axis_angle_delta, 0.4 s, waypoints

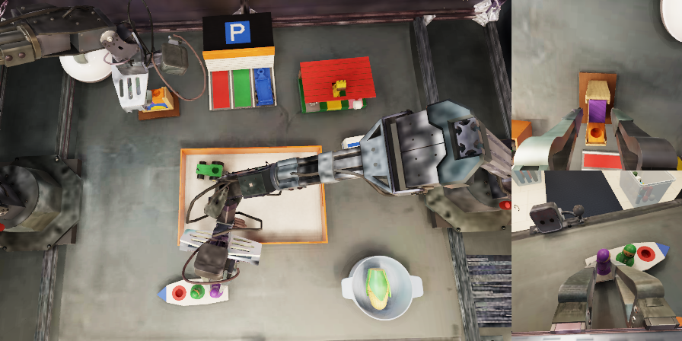R -185 76 45, -84 20 -51, 22 97 2, 17. L 220 222 72, 0 -1 -100, 99 11 0, 33. Camera -108 -17 725, 22 1 -98, -4 -100 -2

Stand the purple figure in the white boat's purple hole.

right position: 0.0 0.1 1.0; rotation: 0.29 0.71 -0.64 0.8; gripper: 0.3
left position: 0.0 0.0 0.0; rotation: -0.76 0.29 0.58 0.1; gripper: 3.3
